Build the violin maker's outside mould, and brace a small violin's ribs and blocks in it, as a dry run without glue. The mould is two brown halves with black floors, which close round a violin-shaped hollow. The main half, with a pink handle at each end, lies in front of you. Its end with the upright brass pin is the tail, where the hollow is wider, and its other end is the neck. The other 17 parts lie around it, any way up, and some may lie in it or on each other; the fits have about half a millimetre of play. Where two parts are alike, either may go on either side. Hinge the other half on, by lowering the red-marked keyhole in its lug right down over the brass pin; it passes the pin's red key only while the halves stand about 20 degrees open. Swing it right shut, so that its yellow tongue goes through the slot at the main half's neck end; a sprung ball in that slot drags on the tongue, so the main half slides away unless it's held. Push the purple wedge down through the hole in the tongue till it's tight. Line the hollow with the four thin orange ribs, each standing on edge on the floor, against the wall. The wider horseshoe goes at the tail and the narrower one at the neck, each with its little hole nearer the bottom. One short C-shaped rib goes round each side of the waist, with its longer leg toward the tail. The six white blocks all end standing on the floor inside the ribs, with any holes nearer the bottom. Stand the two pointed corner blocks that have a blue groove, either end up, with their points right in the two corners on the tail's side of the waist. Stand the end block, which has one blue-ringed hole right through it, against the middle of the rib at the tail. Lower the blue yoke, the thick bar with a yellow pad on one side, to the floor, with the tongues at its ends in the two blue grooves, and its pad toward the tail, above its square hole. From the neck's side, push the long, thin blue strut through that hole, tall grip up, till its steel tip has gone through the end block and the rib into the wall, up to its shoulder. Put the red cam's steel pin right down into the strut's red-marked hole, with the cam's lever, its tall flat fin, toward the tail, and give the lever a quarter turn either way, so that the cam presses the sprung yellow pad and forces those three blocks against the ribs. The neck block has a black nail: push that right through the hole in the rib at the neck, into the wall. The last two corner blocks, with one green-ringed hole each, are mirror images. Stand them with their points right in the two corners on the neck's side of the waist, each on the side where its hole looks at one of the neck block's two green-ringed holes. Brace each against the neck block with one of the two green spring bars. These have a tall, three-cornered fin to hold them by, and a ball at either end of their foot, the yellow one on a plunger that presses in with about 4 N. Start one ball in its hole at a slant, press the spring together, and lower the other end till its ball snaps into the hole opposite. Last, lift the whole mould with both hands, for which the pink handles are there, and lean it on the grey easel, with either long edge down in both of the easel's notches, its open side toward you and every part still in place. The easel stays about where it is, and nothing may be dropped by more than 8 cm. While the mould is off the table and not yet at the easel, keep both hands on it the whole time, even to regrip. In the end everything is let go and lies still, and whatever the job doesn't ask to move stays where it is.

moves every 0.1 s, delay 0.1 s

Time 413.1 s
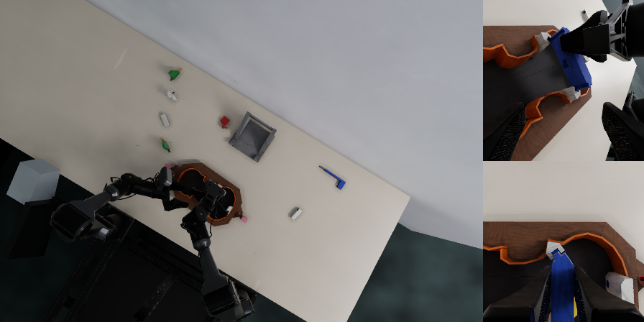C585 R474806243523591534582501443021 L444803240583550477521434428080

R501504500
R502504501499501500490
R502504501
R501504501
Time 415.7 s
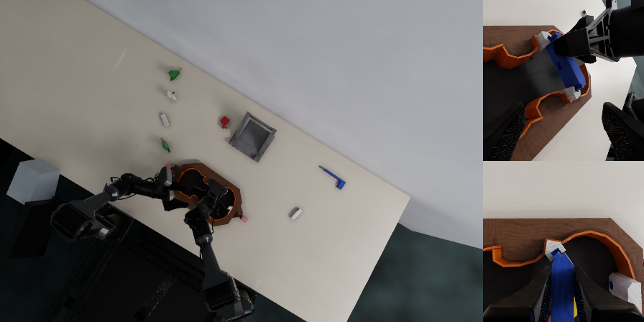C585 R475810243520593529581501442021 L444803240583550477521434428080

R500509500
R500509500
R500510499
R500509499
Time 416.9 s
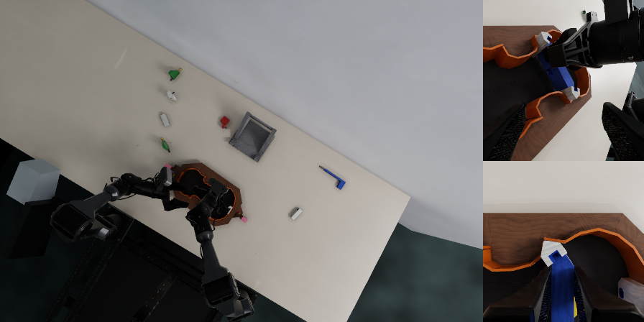C585 R475816244519594529582501443021 L444803240583550477521434428080

R500508500
R500506500
R500505499
R500504499
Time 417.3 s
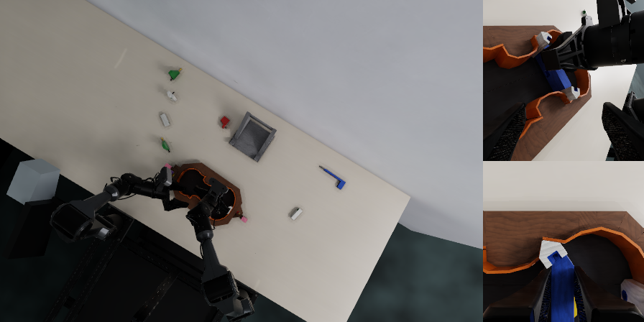C585 R475818244519594529582501442021 L444803240583550477521434428080

R500504500
R500503499
R500503499
R500503500
R500503499
R500503500
R500503499
R500502500
R500502500
R500503499
R501503499
R500502500
R500502500
R500502499
R500502499
R500502499
R500502499
R500502500
R500502500
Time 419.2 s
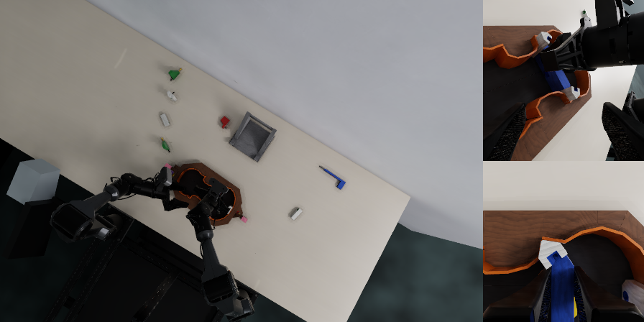C585 R475819244519594529582501443021 L444803240583550477521434428080

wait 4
R500500500
hold
hold
R500500500500500500519
R500500500500500500519
R500500500500500500516
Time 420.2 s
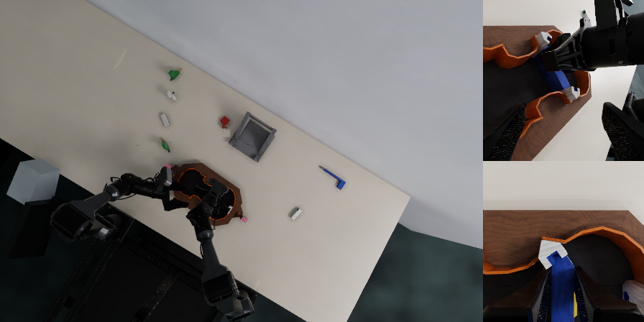C585 R474819244519594529582501443030 L444803240583550477521434428080

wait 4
R499497498
R497494497
R496488495
R496482494
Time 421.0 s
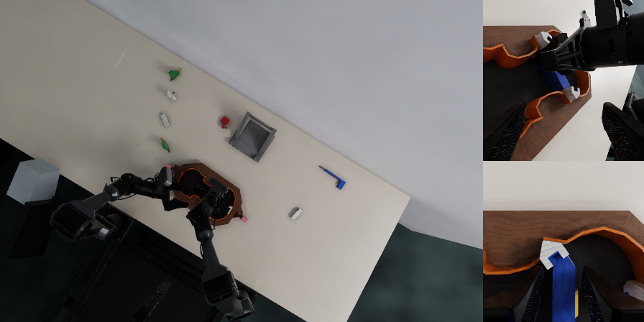C585 R474819244519594529582501443039 L444803240583550477521434428080

R494473492
R493468492
R492470493
R493474494
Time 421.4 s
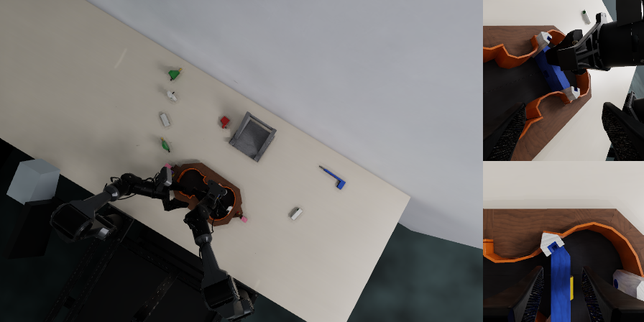C585 R474813242520594529582501442039 L444803240583550477521434428080

R503481501 L494494500
R512485507 L488487500499501500500
R524488515499500502500 L477487494498503503500
R534490520 L470490486497504506500
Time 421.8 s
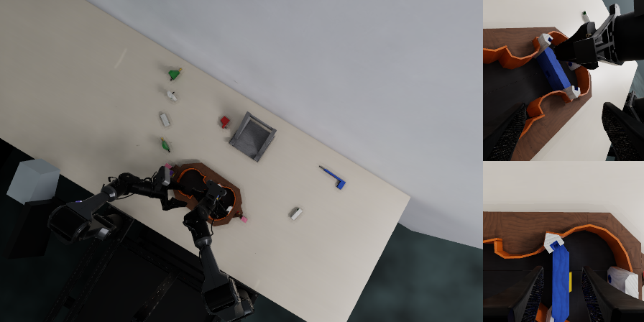C585 R475808242519594529582501443039 L442801241583551478521435427080

R534493519 L470493482497505507500
R535497517499500502500 L469500480497505510500
R535498517 L467505479497505512500
R538498518499499503500 L465508479497505513500
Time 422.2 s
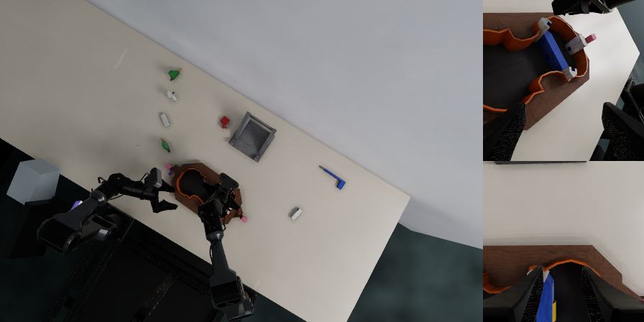C585 R486806248518594528581501442039 L433798239578558475523437426080

R529497514 L473507482497504510500
R530497513 L475506488499504510500
R532498513 L476506493502503511500
R538498515501499502500 L474506496504503513500
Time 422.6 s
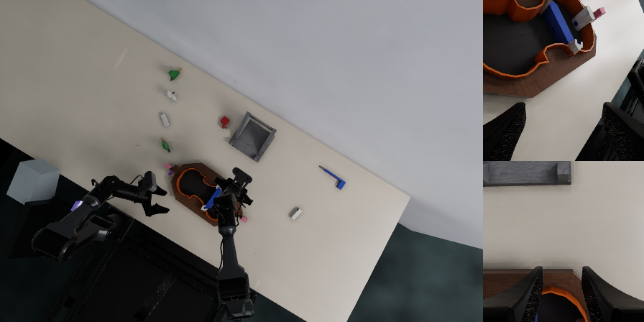C585 R497807253517595527582502442039 L424800235569567473527441424080

R531498511 L480505498503502510500
R532497511 L482502506505501509500
R534496512503499501500 L483499512507500509500
R539496513503499501500 L483497516510500510500
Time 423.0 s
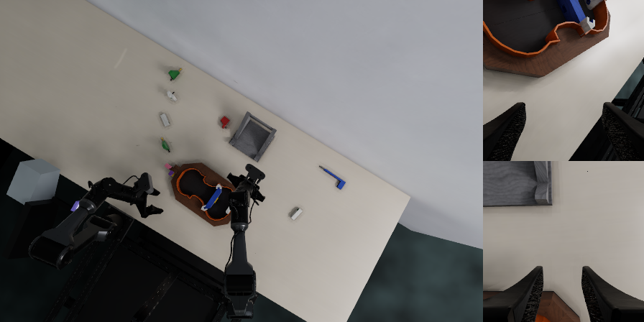C585 R509807256516595527582502443039 L417802236560576475531449420080

R532496510503500501500 L486498513507499508500
R532496510503499501500 L487496517508498507500
R534497510504499501500 L488494521510497507500
R540496510504499501500 L488491526513497508500
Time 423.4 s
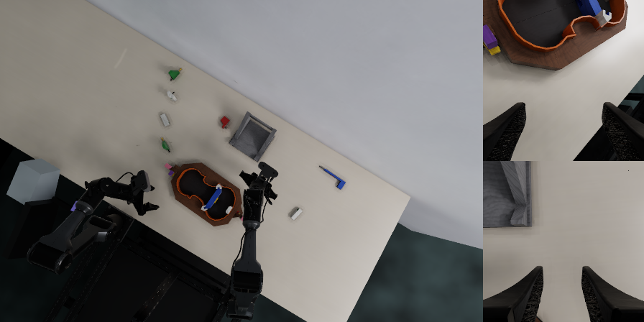C585 R520807258516595528582503443039 L413800240553582481534459415080

R533496508504500501500 L490493521510497506500
R534496507504499500500 L492489523511496505500
R536496507504499500500 L493485524512496505500
R541496507504499500500 L493481528514496505500
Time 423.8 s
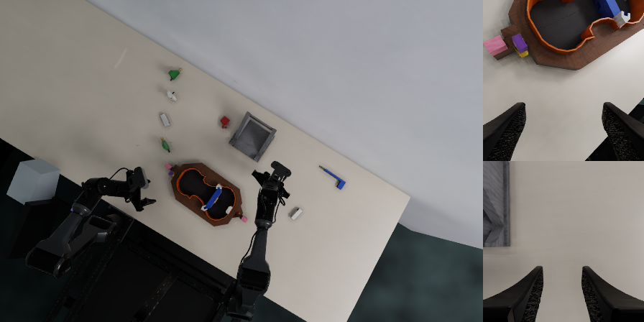C585 R532808259515594530582504443039 L410797247548587492537471412080

R534496505504500500500 L494485523511496504500
R534496503504500499500 L496481523511495503500
R536496503504499499500 L497476524512495502500
R542496503505499499500 L498470527514494502500
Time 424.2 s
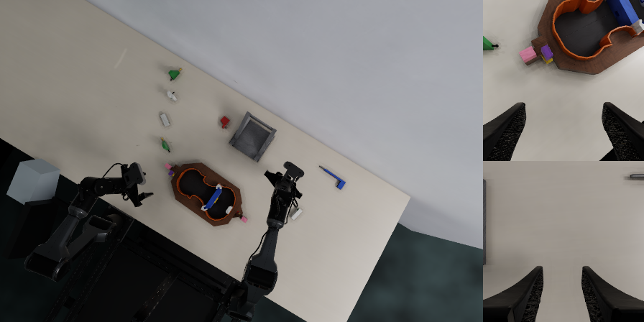C585 R544809259516594531582504443039 L408792254544590504541484410080

R534495503505499499500 L499476522512495501500
R534496501505500499500 L502472518511494499500
R536496500505500498500 L504467517511493497500
R542496500505499498500 L506460518512492496500
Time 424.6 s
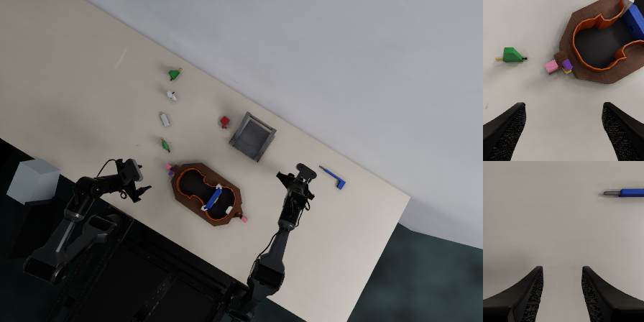C585 R556809258517593533582505444039 L408783260543589517545495411080

R535496500504500498500 L505468514509493497500
R535496498504500498500 L508468506506494494500
R536496497504500498500 L512465499504494492500
R541497495505499497500 L515460495503494490500
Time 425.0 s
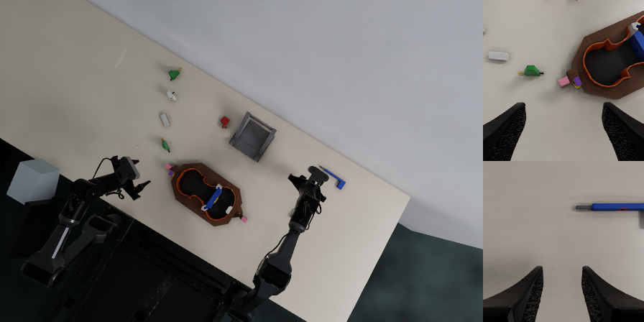C585 R568810256519592535582504443039 L410773264545585528550502414080

R535496496505500497500 L512469494501495492500
R535497495504500497500 L513475488497496491500
R537497495504500497500 L515477481495497489500
R542498494505500496500 L519475475493497487500
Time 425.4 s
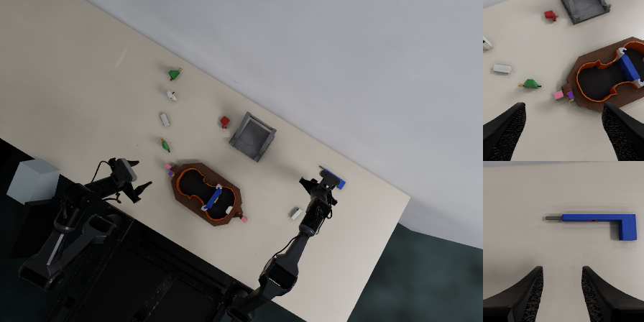C585 R579811253521591536582503444039 L414763262551580531554498416080

R534498494504500497500 L516479479494498489500
R533499494504500497500 L515491479493499490500
R530499495504500497500 L513502480492500491500
R529499496504500497500 L512507479492500492500
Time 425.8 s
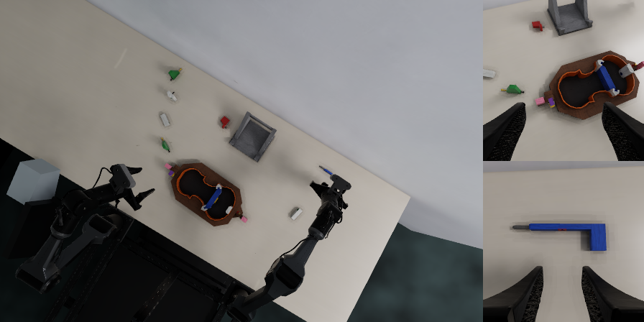C585 R590814250524590538582502443039 L419758256559576527554488417080

R526499496504500497500 L511509482492499493500
R522498498504500497500 L509506487494499494500
R517498501504500498500 L506507493496498495500
R514498503504500498500 L504508496498498496500
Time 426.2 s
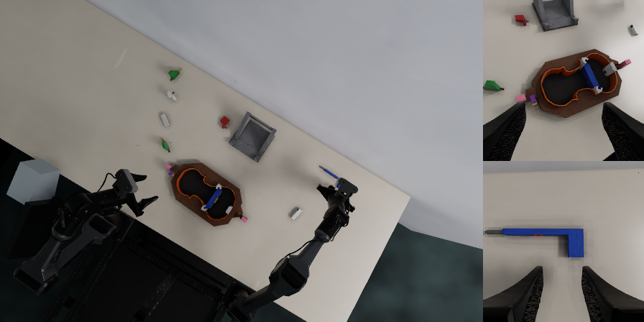C585 R597816247526589538582501443039 L421760250563575521552479418080

R512498504503500498500 L503509498499498497500
R511499504503500498500 L503509499
R510498504503500498500 L503509499
R510498503503500498500 L503509499
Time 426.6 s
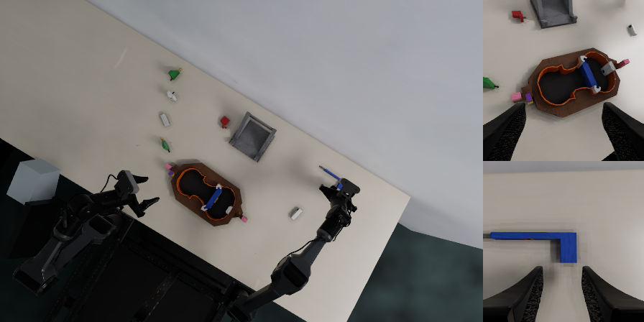C585 R600818247526588539582501443039 L422763249564574520553477419080

R510497503503500499500 L502507500
R509495503503500499500 L502504500
R506494503503500499500 L502501500
R504493502 L502500501
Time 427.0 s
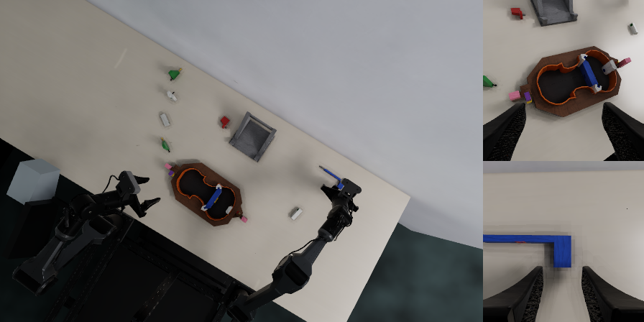C585 R602819247527588539583500444039 L422766248564574520553476419080

R502493503 L502500501
R502493503 L502500501
R503493503
R503493503
R502493503
